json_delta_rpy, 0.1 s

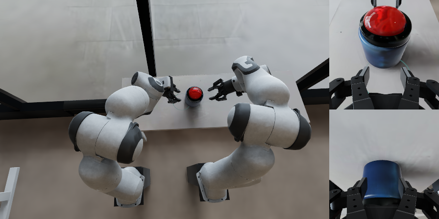R 468 -279 84, -1 71 -71, -100 0 0, 50. L 468 -75 84, 0 -71 -71, -100 0 1, 50. Camera 18 27 1064, 35 -1 -94, -5 -100 -1

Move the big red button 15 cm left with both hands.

{"right": {"position": {"x": 0.1, "y": 1.6, "z": -3.6}}, "left": {"position": {"x": 0.2, "y": -2.7, "z": -2.6}}}
